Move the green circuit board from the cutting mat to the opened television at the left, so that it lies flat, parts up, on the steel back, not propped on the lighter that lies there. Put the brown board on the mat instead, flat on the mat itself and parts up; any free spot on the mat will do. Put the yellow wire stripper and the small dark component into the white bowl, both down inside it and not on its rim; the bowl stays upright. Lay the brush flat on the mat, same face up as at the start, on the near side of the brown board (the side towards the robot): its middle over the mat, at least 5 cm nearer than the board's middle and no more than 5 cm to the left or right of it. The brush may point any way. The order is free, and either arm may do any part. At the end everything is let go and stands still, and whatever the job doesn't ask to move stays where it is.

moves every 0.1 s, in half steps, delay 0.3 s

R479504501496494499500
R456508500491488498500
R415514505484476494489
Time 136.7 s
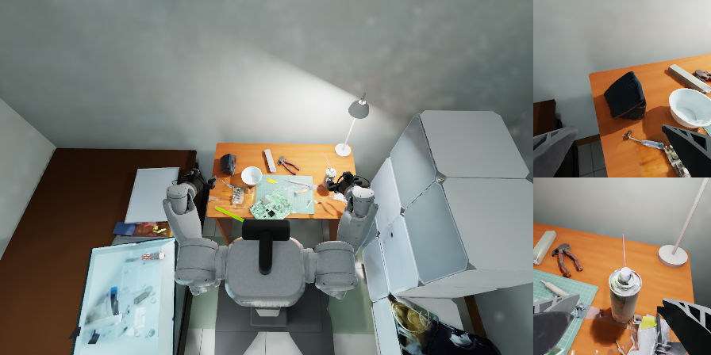C560 R576782410482559579597500523079e559774295 L424780416525557578596499470079e435775298

R386520509478468489489
R373528519476460488488e517490564
R370534525476458485493e492490585
R371536536477458487491
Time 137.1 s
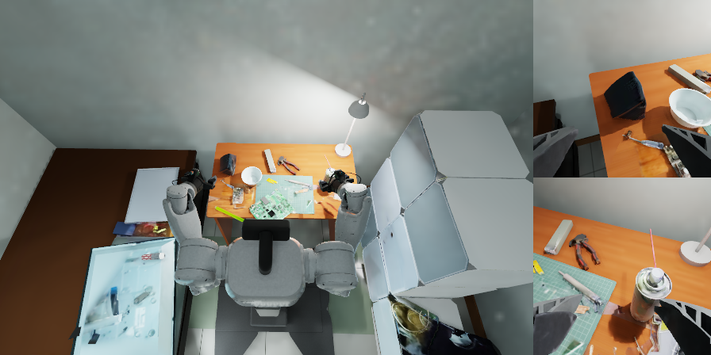C560 R560785411473569568593501536069e562773300 L424780416525557578596499470079e435775298

R372538542479456485493
R385544545478456479490
R386544546479454478493
R385544548482456478491
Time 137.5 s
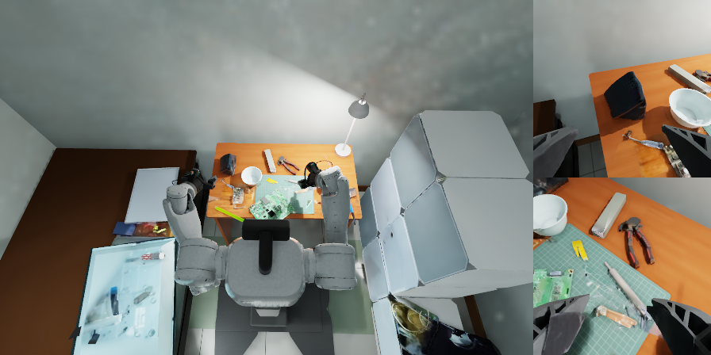C560 R534795416464582544578501563057e562769317 L424780416525557578596499470079e435775298

R384546547484458476493
R400554539490468481494
R419560535493478486500
R449554518495488493500e448464535
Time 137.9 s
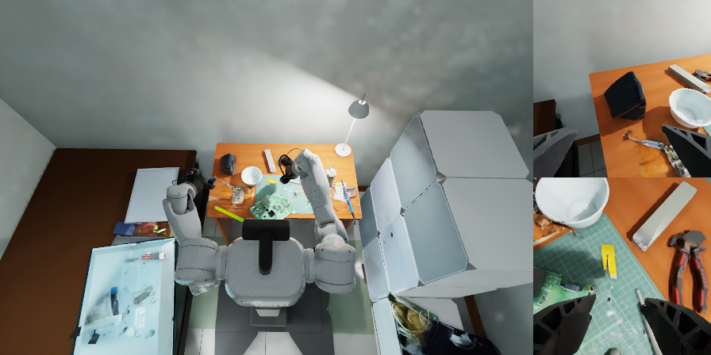C560 R511806425468593520554500584045e555759337 L424780416525557578596499470079e435775298

R468536507
R493520505
R496506499
hold
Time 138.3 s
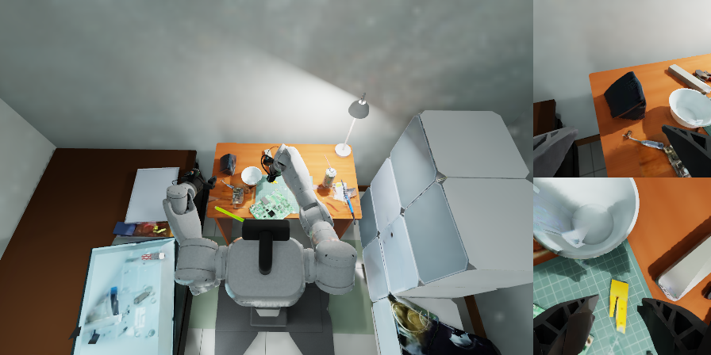C560 R500816430472595515545499589043e543752347 L424780416525557578596499470079e435775298

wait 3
R500502500500502500500
R503506497
R502510494499504502500
R505512491
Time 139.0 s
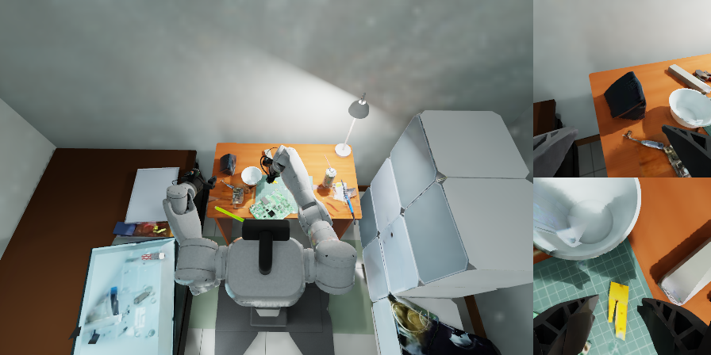C560 R500817430473595515545499589043e542751347 L424780416525557578596499470079e435775298

R506512492498504499500
R507510495
R504510498
R504512498
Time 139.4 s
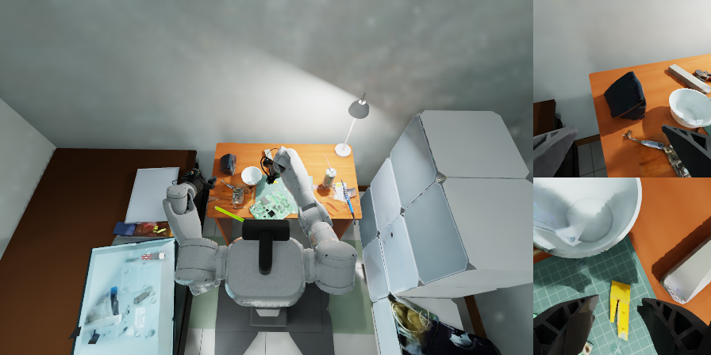C560 R500819429472595515547500588043e542752346 L424780416525557578596499470079e435775298

R501510496
R498510496
R497512497
R500514497
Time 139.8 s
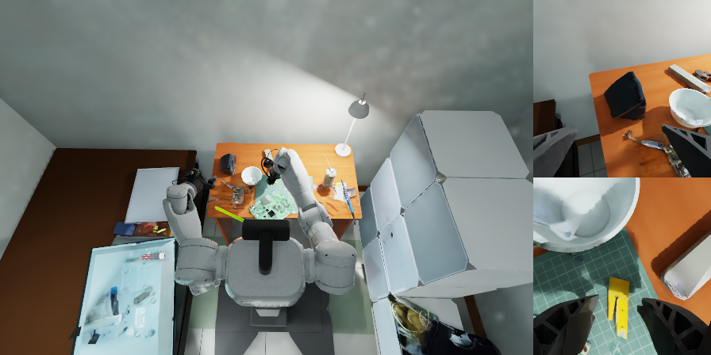C560 R501820429473595515548500588043e542753346 L424780416525557578596499470079e435775298

R500512497
R500512497
R497514497
R498514496
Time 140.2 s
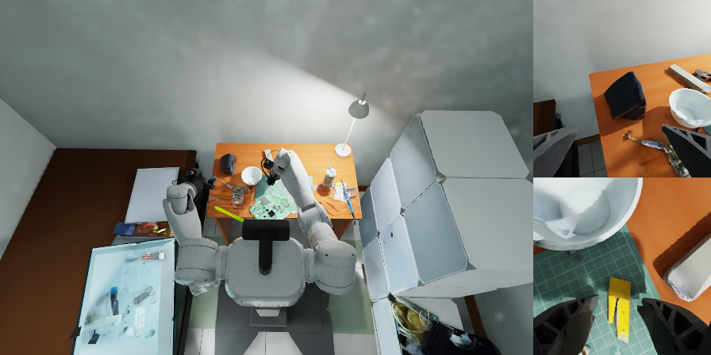C560 R501822429473595515548500588043e542753346 L424780416525557578596499470079e435775298

R500512497
R500500500
R500500500
hold
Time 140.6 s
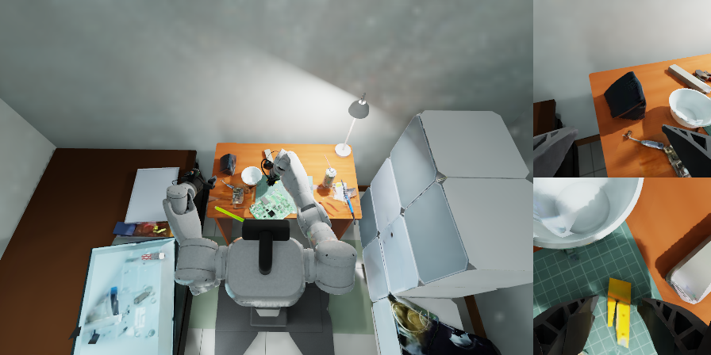C560 R500823429472595515547500588043e541753346 L424780416525557578596499470079e435775298

hold
R500502500502500501460
R500500500502500501460
R501502498500500500473
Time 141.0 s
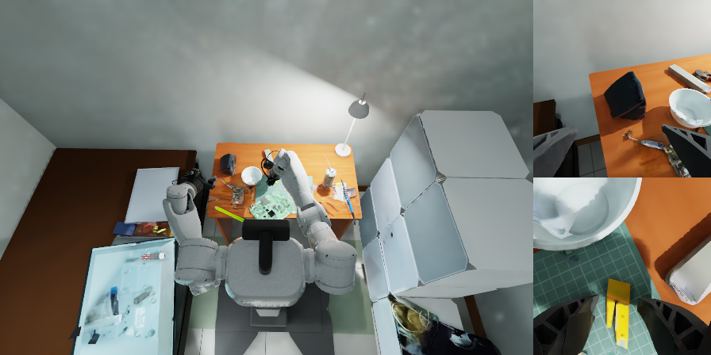C560 R500823429473595515548500588043e541752346 L424780416525557578596499470079e435775298

R501502498500500500481
R501502498500500500481
R501502498500500500481
R501482498
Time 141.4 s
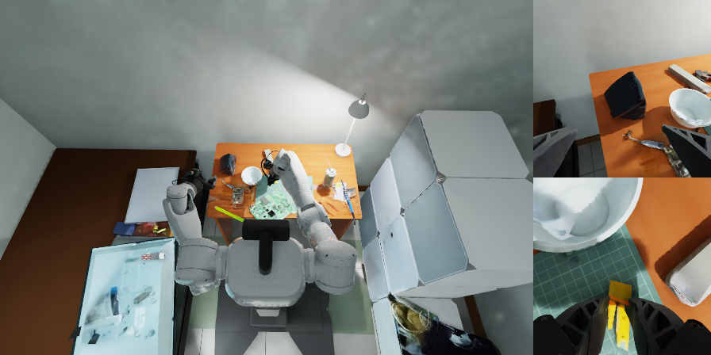C560 R500823430472595515548500588020e541752346 L424780416525557578596499470079e435775298

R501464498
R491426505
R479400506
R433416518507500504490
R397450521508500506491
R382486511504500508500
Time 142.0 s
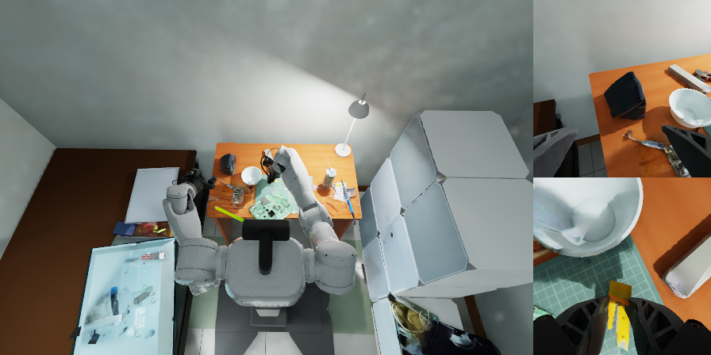C560 R497809429472595515548500587005e540751347 L424780416525557578596499470079e435775298

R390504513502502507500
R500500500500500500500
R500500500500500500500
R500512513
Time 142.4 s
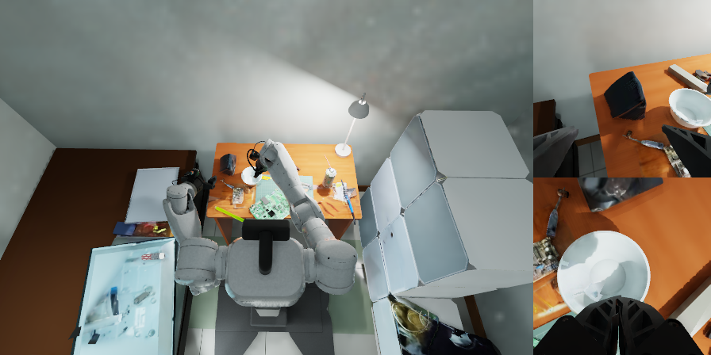C560 R478807433469593519550499587000e533747349 L424780416525557578596499470079e435775298

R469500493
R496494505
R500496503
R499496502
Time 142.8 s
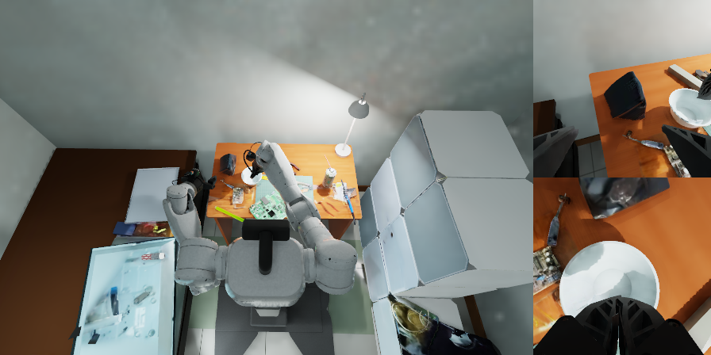C560 R479807432469593518550499587000e530746350 L424780416525557578596499470079e435775298

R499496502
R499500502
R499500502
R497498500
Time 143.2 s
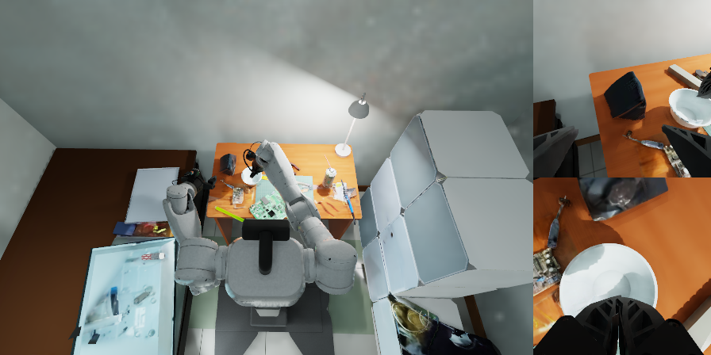C560 R479807433469593518550499587000e530745350 L424780416525557578596499470079e435775298

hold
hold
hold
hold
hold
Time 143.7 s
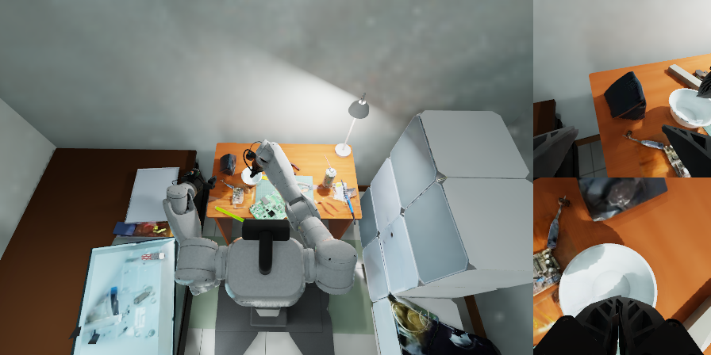C560 R478807433469593519550499587000e530745350 L424780416525557578596499470079e435775298

R517500501502492501514
R536498504500484503511
R563504505500478503526
R575502507502474504519
R559524510502482501514
R532544511501490498505
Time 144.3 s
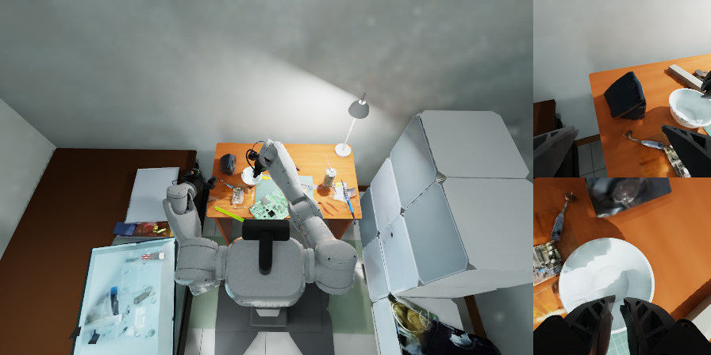C560 R484806433464592515539500592020e534745351 L424780416525557578596499470079e435775298

R510546503
R502536501
R499518502
R498506499
